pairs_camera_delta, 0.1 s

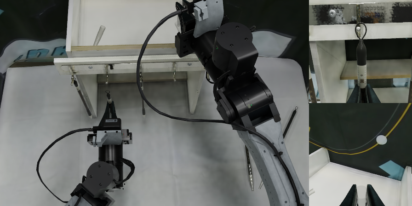R 56 -192 705, -42 -80 43, 91 -39 16, 12. L -108 10 856, -4 -97 26, 100 -3 3, 7. Camera 1058, 0 -39 -92

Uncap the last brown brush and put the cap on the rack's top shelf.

R: position x=+0 y=+12 z=+31 rotation rx=-6.5 ry=+2.7 rz=-0.6 grip=-12 | L: position x=-3 y=-8 z=+4 rotation rx=+0.0 ry=-0.3 rz=-0.9 grip=-7
